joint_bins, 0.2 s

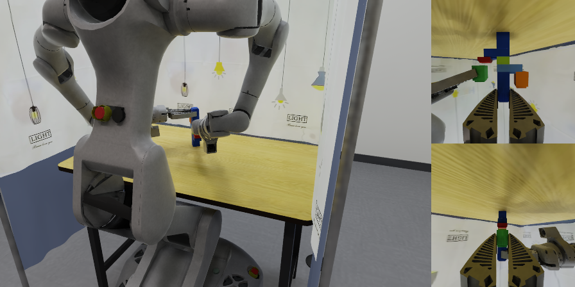R joints 20 -4 -168 -113 -100 -64 66, 487 74 103, 74 56 -37, -60 80 -1, 31. L joints 18 62 115 -77 102 60 27, 545 131 156, 59 -80 -1, 80 59 0, 32. Camera -604 -440 529, 86 35 -38, 37 -93 0

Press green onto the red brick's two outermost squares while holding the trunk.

126 127 127 131 125 128 127 0 128 128 128 128 128 128 128 0
